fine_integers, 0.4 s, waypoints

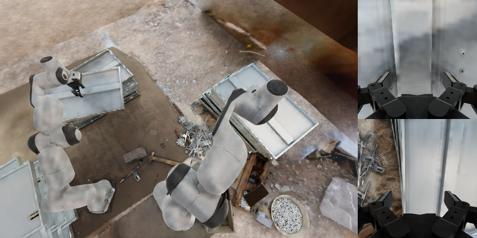R 512 -719 457, 18 -23 -96, 57 -77 29, 85. L 732 511 236, -5 -1 -100, -97 -23 5, 85. Camera 161 -304 1171, 36 2 -93, 4 -100 0
51188,-71897,45667,27126,8962,1401,8484,73247,51141,23597,24376,-19196,-550,8497

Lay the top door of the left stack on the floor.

51187,-71897,45664,27130,8952,1401,8455,73888,51314,23592,24628,-19213,-302,4500
